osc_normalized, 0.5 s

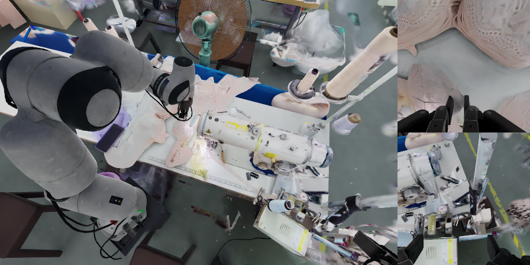R 349 -354 397, 48 2 -88, 2 -100 -1, 89. L 480 379 71, -9 0 -100, 91 40 -8, 19. Camera 134 23 920, 34 26 -91, 61 -79 0

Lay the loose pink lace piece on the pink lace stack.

[0.000, 0.000, 0.000, 0.000, 0.000, 0.000, -1.00, -0.002, 0.000, 0.010, 0.000, 0.000, 0.000, 1.00]
